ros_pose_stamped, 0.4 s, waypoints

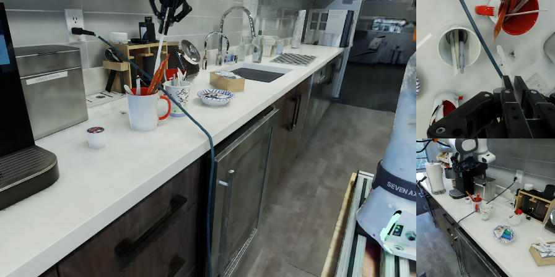R 673 -37 276, 23 10 -97, 59 78 22, 11. Camera 95 642 331, 47 -78 -41, -85 -53 5
pose: {position: {x: 0.6730, y: -0.0370, z: 0.2763}, orientation: {x: 0.322, y: 0.939, z: 0.086, w: 0.091}}
gripper: {position: 0.0106}

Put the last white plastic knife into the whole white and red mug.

pose: {position: {x: 0.6869, y: 0.0160, z: 0.2778}, orientation: {x: 0.262, y: 0.958, z: 0.003, w: 0.113}}
gripper: {position: 0.0000}
